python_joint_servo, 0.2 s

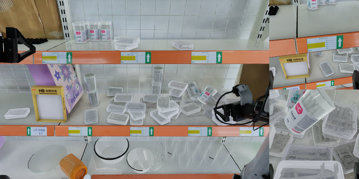R joints -39 84 39 5 -50 -34, 352 -421 55, 86 30 -41, 33 -94 1, 97. L joints -40 42 88 -67 -28 -11, 174 263 350, 93 -16 -33, -17 -99 0, 98. Camera -215 -20 438, 89 -2 -46, -2 -100 0
right.servo_j([-0.674, 1.471, 0.684, 0.090, -0.877, -0.589])
right.gripper.move(0.097)
left.servo_j([-0.696, 0.741, 1.528, -1.174, -0.493, -0.186])
left.gripper.move(0.098)

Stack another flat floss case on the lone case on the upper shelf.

right.servo_j([-0.667, 1.477, 0.656, 0.101, -0.854, -0.572])
right.gripper.move(0.098)
